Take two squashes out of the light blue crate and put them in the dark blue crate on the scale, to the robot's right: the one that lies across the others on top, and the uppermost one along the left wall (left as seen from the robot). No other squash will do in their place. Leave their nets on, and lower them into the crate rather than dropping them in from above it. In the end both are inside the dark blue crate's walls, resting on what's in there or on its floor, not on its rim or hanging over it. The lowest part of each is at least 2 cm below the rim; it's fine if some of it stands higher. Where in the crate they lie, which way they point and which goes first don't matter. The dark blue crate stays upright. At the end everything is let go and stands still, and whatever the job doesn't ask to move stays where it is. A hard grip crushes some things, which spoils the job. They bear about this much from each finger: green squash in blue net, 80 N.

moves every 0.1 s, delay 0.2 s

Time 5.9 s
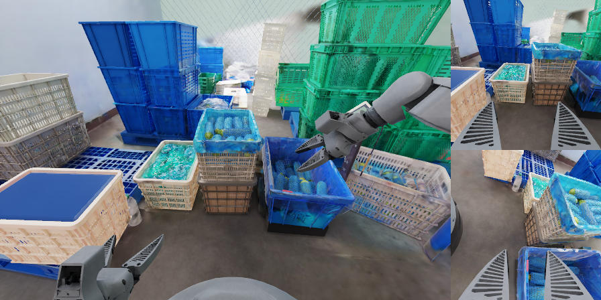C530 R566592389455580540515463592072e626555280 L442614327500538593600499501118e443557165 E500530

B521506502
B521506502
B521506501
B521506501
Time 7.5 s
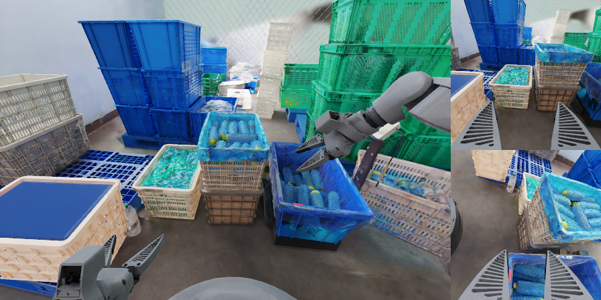C531 R565594389456580540516463591072e624558280 L440616328501538593600499500118e439559166 E500530

B521506502
B521506502
B521506502
B521506502
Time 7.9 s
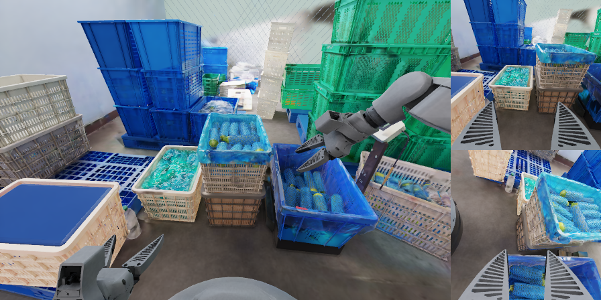C530 R567591390456580541516463591072e626555280 L442613329501538593600499500118e441557167 E500530

B521506502
B521506502
B521506502
B521506502
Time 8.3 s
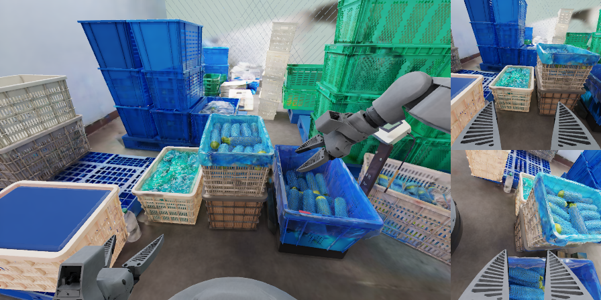C531 R567594387456580540516463591072e626558278 L442616326500538593600499500118e441559164 E500530

B521506502
B521505502
B521505502
B521505501
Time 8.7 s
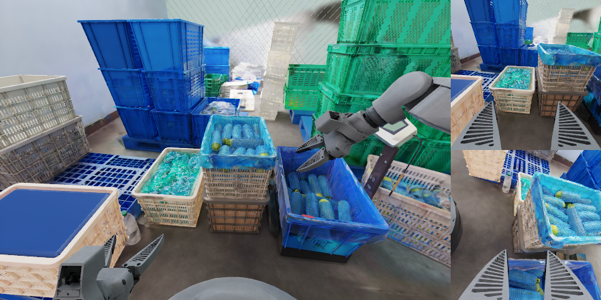C531 R569592388456580541517463591072e627556278 L444614328501538593600499499118e442558166 E500530

B521506502
B521506502
B521506502
B521506502
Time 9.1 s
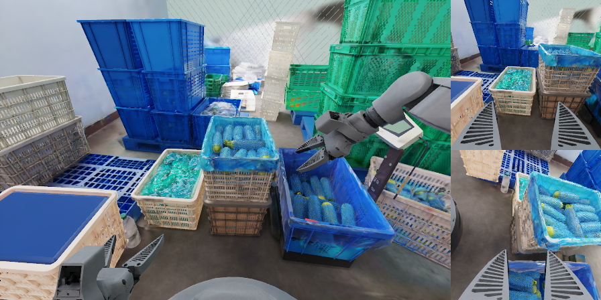C531 R566593387456580541517463591072e624557277 L441615327501538593600499499118e439559165 E500530

B521506502
B521506502
B521506502
B521506502
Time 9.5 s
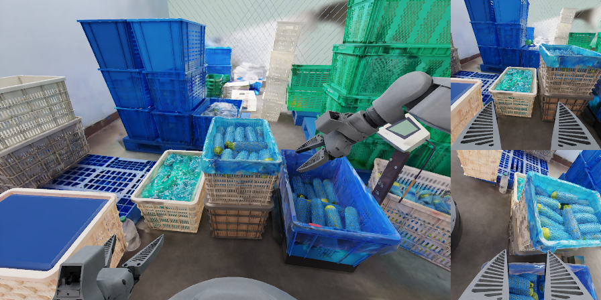C531 R567594388456580541516463591072e625558279 L442616327501538593600499500118e441560165 E500530

B521506502
B521506502
B521506501
B521505502
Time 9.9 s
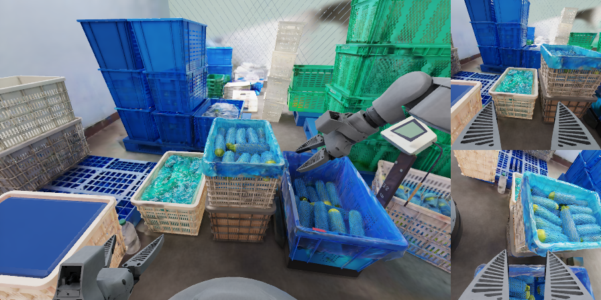C530 R566593389456580540516463591072e626557280 L442615328500538593600499500118e441558166 E500530

B521505502
B521505502
B521506502
B521506502
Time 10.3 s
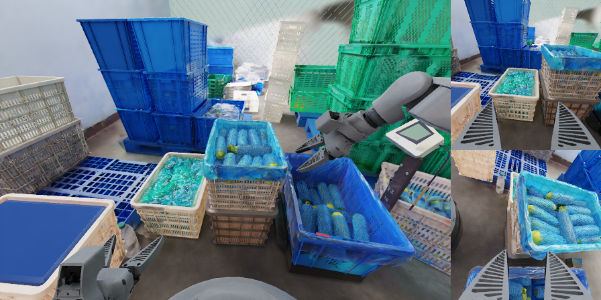C530 R567592387456580541517463591072e625556278 L441614327501538593600499499118e440557165 E500530

B521506502
B521506502
B521506502
B521506501
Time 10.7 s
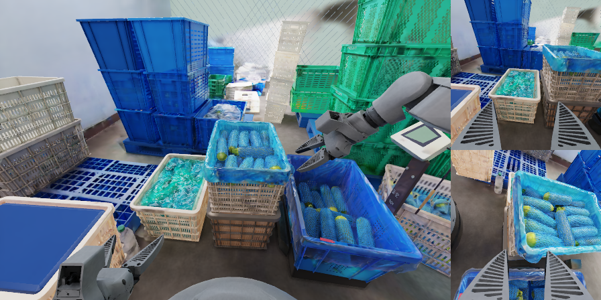C531 R566592385456580541517463591072e624556275 L441614324501538593600499499118e439558162 E500530

B521506501
B521506502
B521506502
B521506502
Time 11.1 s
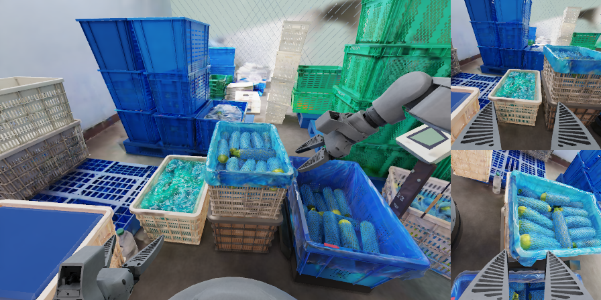C531 R566594388456580541517463591072e624558278 L441616327501538593600499499118e439560165 E500530

B521505502
B521505502
B521505502
B521506502
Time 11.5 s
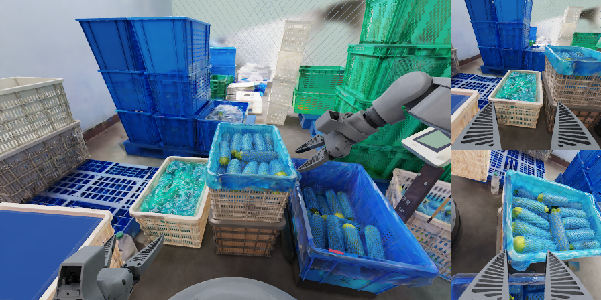C531 R567594388456580541517463591072e625558278 L442616328501538593600499499118e440559166 E500530

B521506502
B521506502
B521506502
B521506502
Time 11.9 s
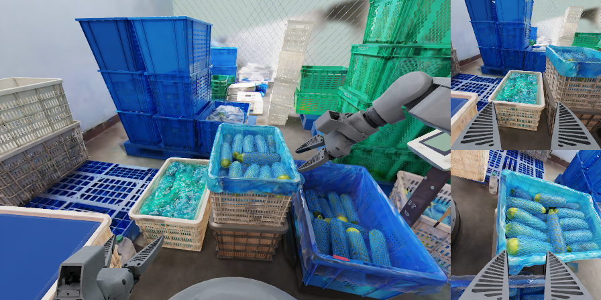C531 R570591389456580541517463591072e629555279 L445613329501538593600499499118e443556167 E500530

B521506502
B521506502
B521506501
B521506501
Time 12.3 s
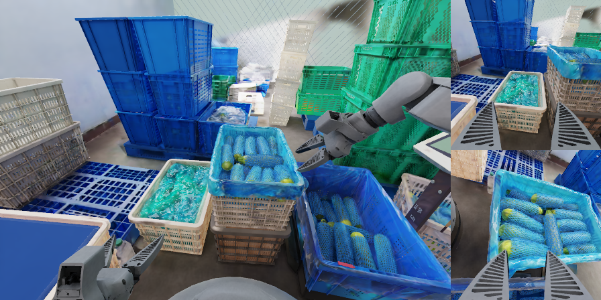C530 R568589389456580541517463591072e626553280 L443611329501538593600499499118e441555167 E500530

B521505502
B521505502
B521505502
B521506502
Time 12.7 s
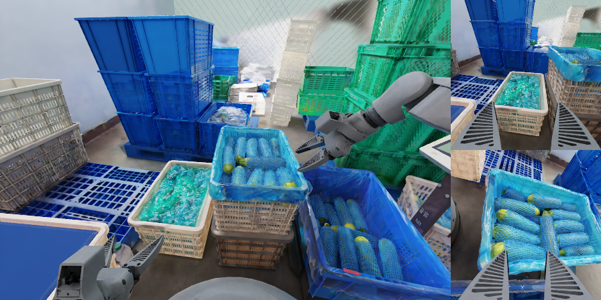C531 R567595389456580541517463591072e625558279 L441617329501538593600499499118e439560167 E500530

B521506502
B522506502
B522506502
B522506502
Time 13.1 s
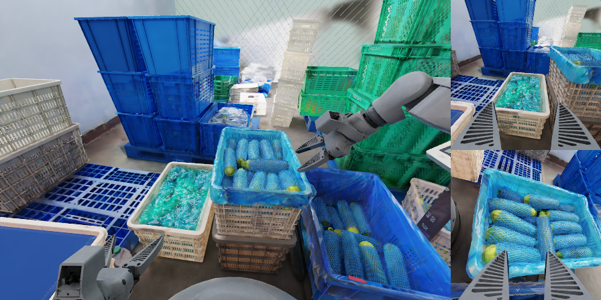C531 R564592387456580541516463591072e623556277 L439614326501538593600499500118e438557164 E500530

B521506502
B521506501
B521506501
B521505502
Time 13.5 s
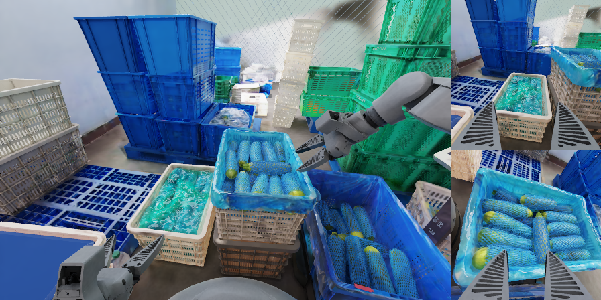C531 R567592386456580541517463591072e625556276 L441614325501538593600499499118e439557163 E500530

B521505502
B521505502
B521506502
B521506502
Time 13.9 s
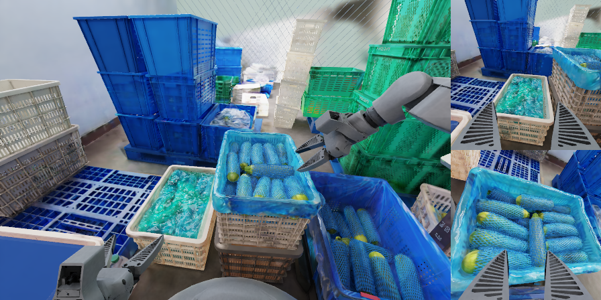C531 R565592395455580540516463591072e624555286 L440614333500538593600499500118e440557171 E500530

B521506502
B521506502
B521506502
B521506502
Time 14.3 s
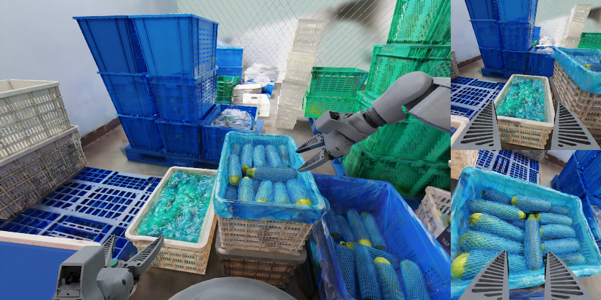C531 R566594387456580541517463591072e624558277 L441616326501538593600499499118e439559164 E500530

B521506502
B521506502
B521505501
B521505501
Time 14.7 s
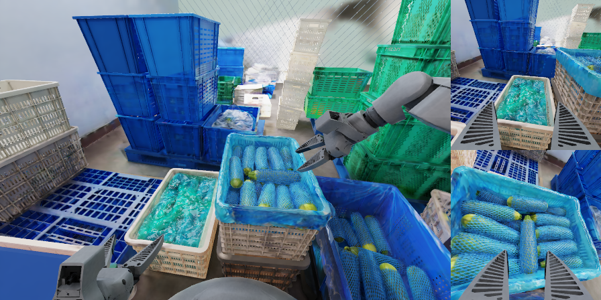C531 R565593388456580540516463591072e624557278 L440615327501538593600499500118e440559165 E500530

B521505502
B516505502
B512504501
B507503501
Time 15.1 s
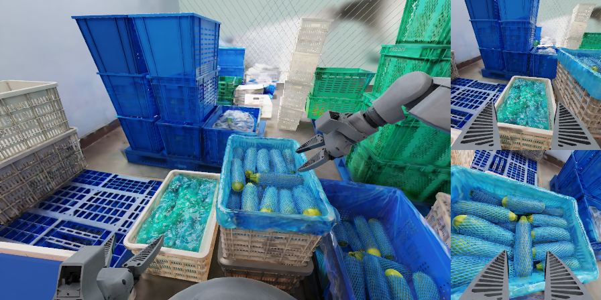C531 R563595387456580541517463591072e622559277 L438617327501538593600499499118e436560165 E500530

hold
hold
hold
hold
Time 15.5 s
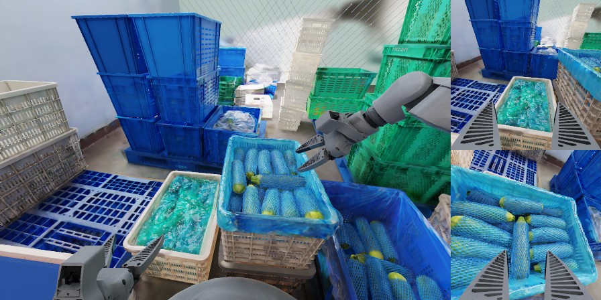C531 R567594387456580541517463591072e624558277 L441616327501538593600499499118e439560165 E500530

R497514502500500499500
R493529504
R490536503
R490536503
R490537505500499499500
R490536505
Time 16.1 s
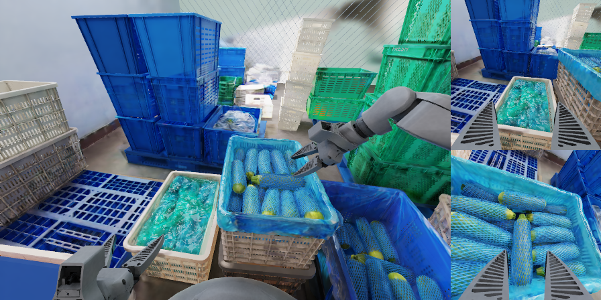C531 R564604389457580541517462591072e623562277 L441616327501538593600499499118e439560165 E500530

R487533507
R486533511
R484530512
R487521509e492506506
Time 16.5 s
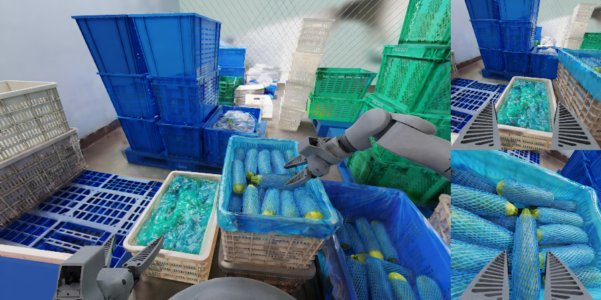C531 R560618392457581541516462591072e620568278 L441616327501538593600499499118e439560165 E500530

R491513507e496502505
R496503505501500501491
R496501501500500501491
R498501499499500500483
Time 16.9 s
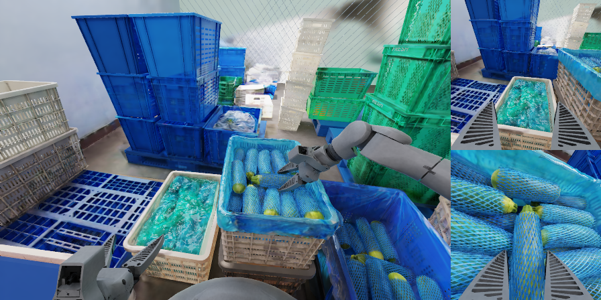C531 R556626396458581541516462591070e617571281 L441616327501538593600499499118e439560165 E500530

R499501498499500500483
R499501499500500500483
R499501499500500500483
R500501499500500500483
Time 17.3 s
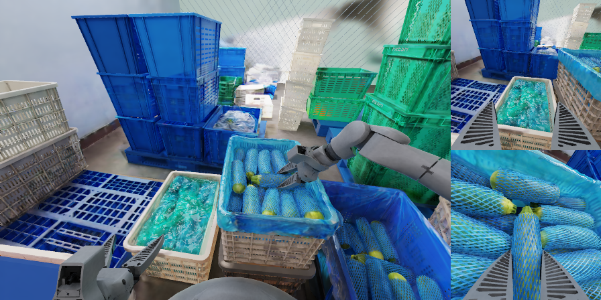C531 R556626396457581541515462591053e616571281 L441616327501538593600499499118e439560165 E500530

R500501499500500500491
R500501499500500500491
R500478499500500500491
R500456499
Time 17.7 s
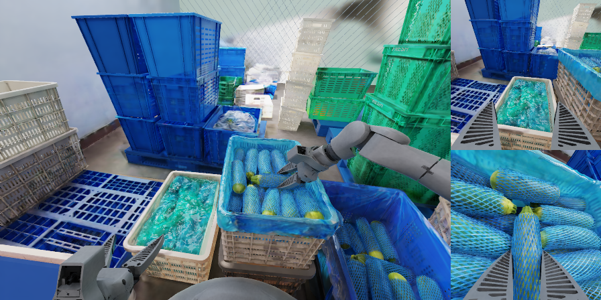C531 R555626396457580541515462591053e617570281 L441616327501538593600499499118e439560165 E500530

R499440503
R500436506
R500436506
R500435506
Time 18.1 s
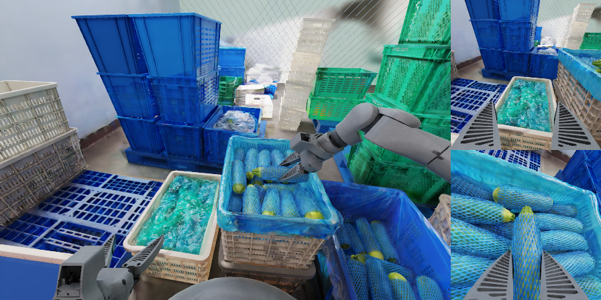C531 R555612394458581539515463592053e617566284 L441616327501538593600499499118e439560165 E500530

R499457505e503477509
R499480506e504486503
R502492504
R501493503
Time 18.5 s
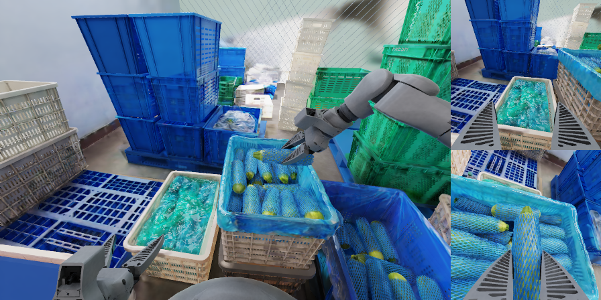C531 R555595395457581540515463592053e618558288 L441616327501538593600499499118e439560165 E500530

R500496501
R500496501
R499497501
R499498501
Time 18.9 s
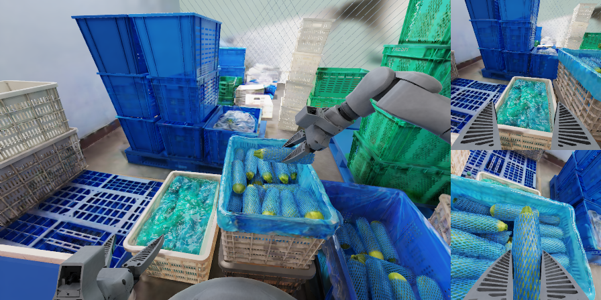C531 R556594396457581541515462591053e618557288 L441616327501538593600499499118e439560165 E500530

hold
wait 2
R514498496498502499490
R529498493496503498490
R539498492494505497490
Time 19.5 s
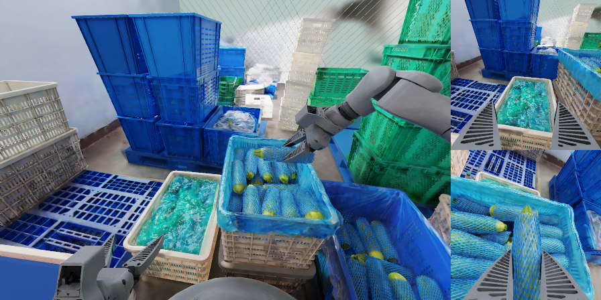C531 R556593395458581541516462591053e619556288 L441616327501538593600499499118e439560165 E500530

R527498495496503498490e509484494
R528497497497504498490e510483493
R536491496497505497490
R540493494496505497490
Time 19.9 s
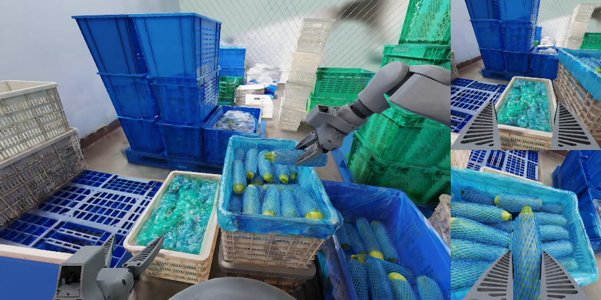C531 R567594392461585536518469593053e621552286 L441616327501538593600499499118e439560165 E500530

R528497496498503498490
R529498496498503497490
R535498493495504497490e508478492
R539491494496505497490
